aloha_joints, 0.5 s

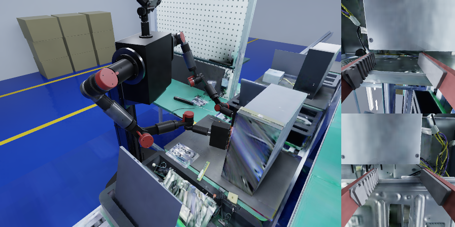R joints 122 -105 -139 -54 -80 54 5, 603 -82 219, 100 -8 4, -4 2 100, 65. L joints -113 -86 143 -51 141 32 -77, 676 85 208, 85 -52 7, 5 -5 -100, 66. Torso joints 661. Base. Camera 536 -851 857, -32 76 -56, 92 39 0
[-1.964, -1.498, 2.501, -0.883, 2.460, 0.552, -1.335, 0.94, 2.129, -1.839, -2.433, -0.950, -1.401, 0.936, 0.082, 0.93, 0.661, 0.000, 0.000, 0.000]

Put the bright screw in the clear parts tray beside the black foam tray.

[-1.637, -1.508, 2.152, -1.442, 2.206, 0.011, -0.814, 0.81, 1.876, -1.805, -2.248, -1.445, -1.111, 0.960, -0.222, 0.91, 0.661, 0.000, 0.000, 0.000]
